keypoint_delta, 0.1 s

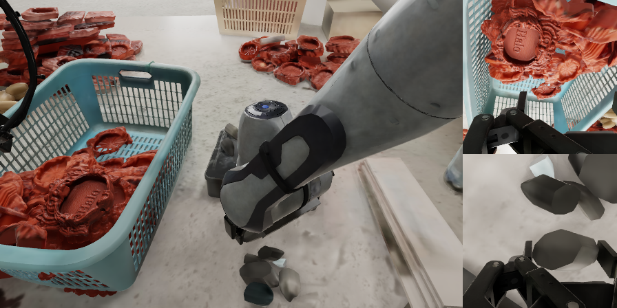R 49 627 434, -1 100 1, -84 0 -55, 69. L -348 282 330, -3 88 47, -100 0 -7, 88. Camera 672, 0 66 75, 100 0 0

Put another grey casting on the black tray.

R504448495469500477536500521
